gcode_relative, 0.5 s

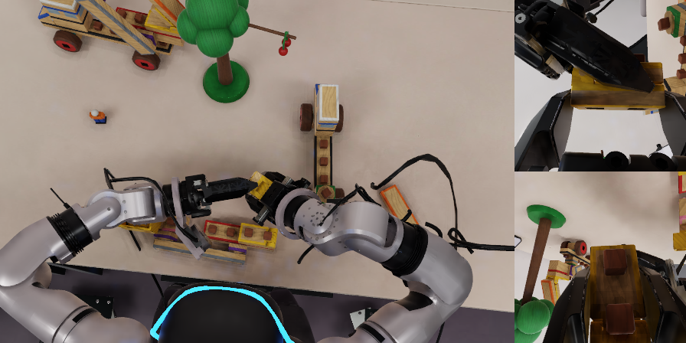R 262 -17 158, 45 53 -72, -84 52 -14, 32. L 256 -4 171, 25 -97 -2, 24 8 -97, 63. Camera 75 -31 917, 27 2 -96, 9 -100 0

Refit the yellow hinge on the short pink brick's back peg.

T1 G91 G1 X2.0 Y-3.5 Z-0.3 A-0.3 B-0.2 C-0.8 S0.0
T2 G91 G1 X-0.1 Y0.0 Z1.4 A-0.1 B-0.1 C0.0 S80.5
